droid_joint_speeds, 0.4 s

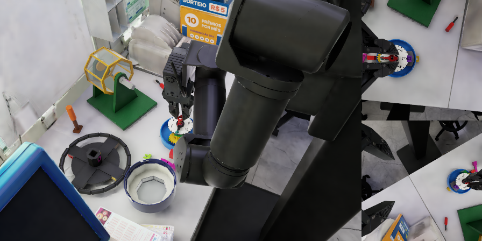R joints -77 -88 99 -161 -111 70 -46, 105 -230 243, 4 7 -100, 87 -49 0, 96. L joints -12 18 -64 -116 -77 76 -93, 254 14 103, 3 -18 -98, -99 -14 -1, 17. Camera -21 596 847, 27 -58 -77, -90 -43 0

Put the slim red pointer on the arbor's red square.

[0.00, 0.00, 0.00, 0.00, 0.00, 0.00, 0.00, 0.07, 0.05, -0.01, 0.04, 0.04, 0.10, -0.05, 0.13, 0.98]
